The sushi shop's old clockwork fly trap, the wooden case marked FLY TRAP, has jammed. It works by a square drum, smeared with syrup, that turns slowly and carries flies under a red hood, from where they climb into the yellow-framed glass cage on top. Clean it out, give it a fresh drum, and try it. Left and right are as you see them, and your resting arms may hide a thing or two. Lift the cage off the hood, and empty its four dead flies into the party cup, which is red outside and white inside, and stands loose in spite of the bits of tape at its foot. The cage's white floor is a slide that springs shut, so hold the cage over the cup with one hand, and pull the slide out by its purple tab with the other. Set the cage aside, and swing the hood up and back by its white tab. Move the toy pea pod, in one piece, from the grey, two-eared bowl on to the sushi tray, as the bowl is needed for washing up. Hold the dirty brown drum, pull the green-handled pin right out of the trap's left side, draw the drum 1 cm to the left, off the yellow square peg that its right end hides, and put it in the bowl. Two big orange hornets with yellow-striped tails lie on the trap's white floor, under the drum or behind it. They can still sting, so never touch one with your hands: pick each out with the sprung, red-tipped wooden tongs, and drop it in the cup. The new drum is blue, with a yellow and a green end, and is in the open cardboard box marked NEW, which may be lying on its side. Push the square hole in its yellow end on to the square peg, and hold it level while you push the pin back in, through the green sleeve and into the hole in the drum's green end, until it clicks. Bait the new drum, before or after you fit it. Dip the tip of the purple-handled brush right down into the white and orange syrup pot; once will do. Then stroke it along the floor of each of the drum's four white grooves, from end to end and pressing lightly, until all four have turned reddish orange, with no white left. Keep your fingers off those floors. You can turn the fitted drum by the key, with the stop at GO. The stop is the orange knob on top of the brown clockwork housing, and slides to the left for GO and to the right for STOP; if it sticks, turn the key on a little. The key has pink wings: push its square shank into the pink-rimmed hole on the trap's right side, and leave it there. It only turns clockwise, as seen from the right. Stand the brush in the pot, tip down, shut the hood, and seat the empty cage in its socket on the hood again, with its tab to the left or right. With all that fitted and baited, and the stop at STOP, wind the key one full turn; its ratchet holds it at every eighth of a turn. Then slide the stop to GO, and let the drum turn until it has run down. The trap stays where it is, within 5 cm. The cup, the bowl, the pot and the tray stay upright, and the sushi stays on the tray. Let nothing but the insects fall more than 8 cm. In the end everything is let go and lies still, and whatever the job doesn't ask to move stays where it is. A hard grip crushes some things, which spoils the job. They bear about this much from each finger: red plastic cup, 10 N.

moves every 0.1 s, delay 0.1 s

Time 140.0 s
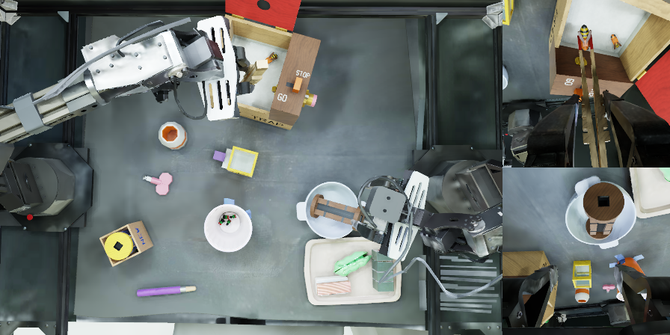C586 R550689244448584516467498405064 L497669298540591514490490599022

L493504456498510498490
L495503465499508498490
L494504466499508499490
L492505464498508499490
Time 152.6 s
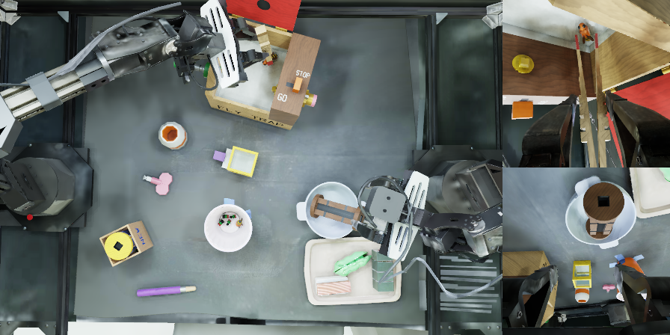C586 R550689244448584516468498405064 L505684320566572522472496596027

L501516499
L501519499
L501520500
L501520500
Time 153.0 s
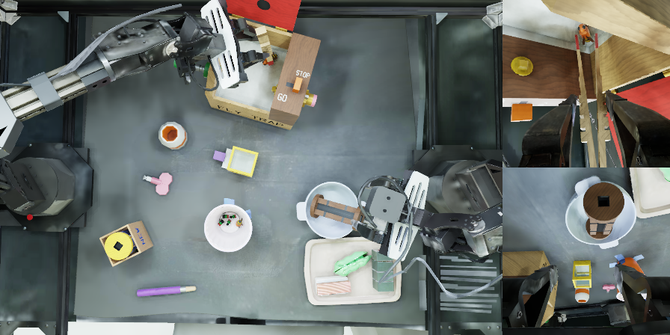C586 R550689244448584516468498405064 L505685320566572522472496596027

L501520500
L501520499
L501517499
L500515499
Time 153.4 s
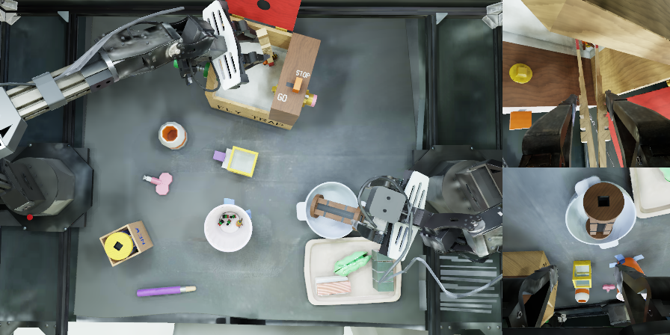C586 R550689244448584516468498405064 L505687321566572522472496596027

L500515498
L500515499
L500514499
L500514499
L500500500500500500500
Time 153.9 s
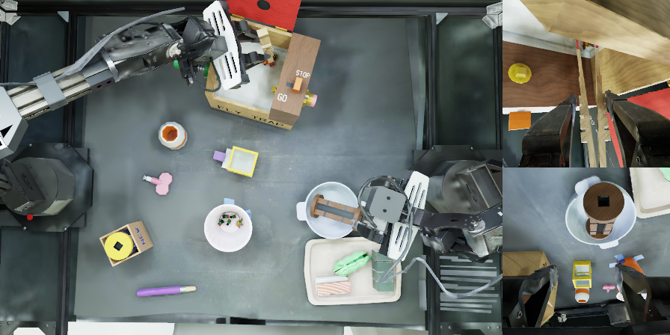C586 R550689244448584516468498405064 L506688321567571522472496596027

L500500500
L500500500
hold
L499501500500500501490
hold
L499501501500500500484
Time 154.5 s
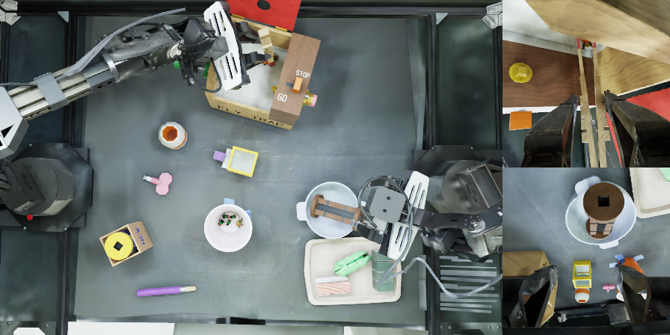C586 R550689244448584516468498405064 L506688320567571522472496596023

L499500502500500500487
L498501502500499500488
L498500503500499500488
L499500502
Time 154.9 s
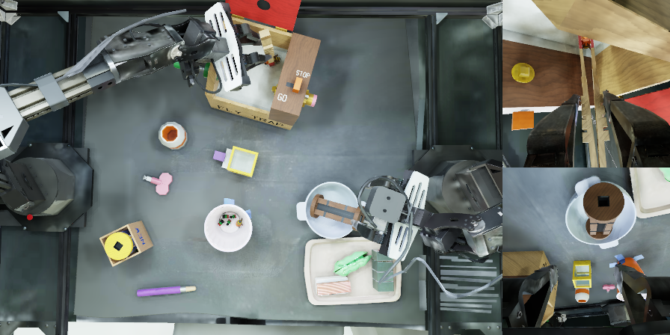C586 R550689244448584516468498405064 L506688320567571522473496596022

L498501502
L499500502
L499500502
L498501502
L499500502
hold
hold
L499500502
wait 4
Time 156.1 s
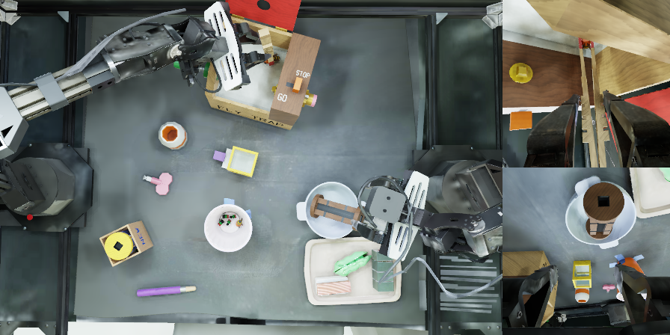C586 R550689244448584516468498405064 L506688320567571522472496596022

hold
L497489499
L495478497
L495459497
L500441494
L501435481501504496490
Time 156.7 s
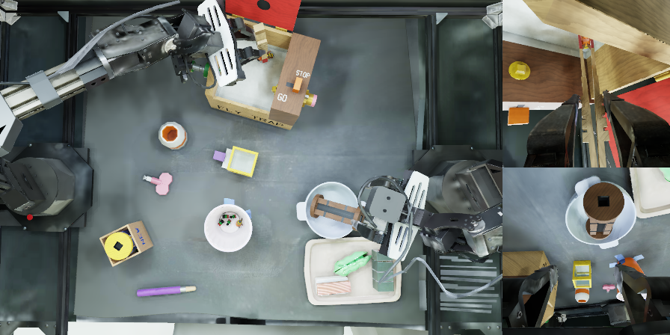C586 R550689244448584516468498405064 L503683321564574522471496596022

L499439469501507496490
L497455458500510496490
L498468450500512496490
L497479447500512497490
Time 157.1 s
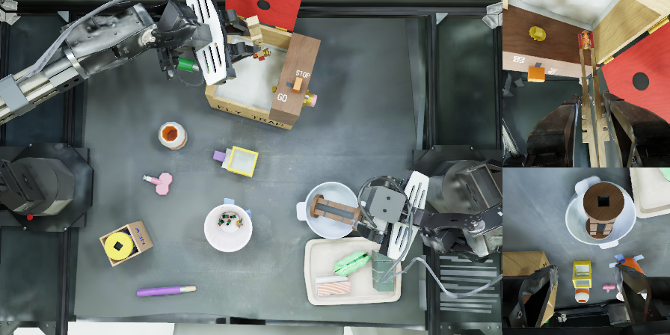C586 R550689244448584516468498405064 L500667313567573518478497598022

L496487445499512498490
L495490446499512498490
L495491446498512497490
L494493447498512497490
